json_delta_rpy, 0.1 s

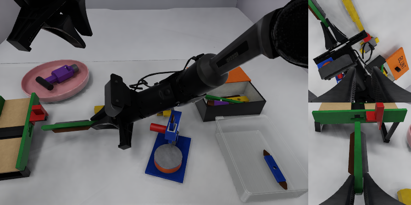R 336 100 61, 4 88 -48, 96 9 26, 10. L 331 90 278, 34 -27 -90, 83 -36 42, 19. Camera -2 -16 427, 74 -4 -67, -5 -100 0

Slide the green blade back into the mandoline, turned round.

{"right": {"position": {"x": 0.0, "y": 2.0, "z": -0.5}, "grip": 0.00}, "left": {"grip": 0.18}}
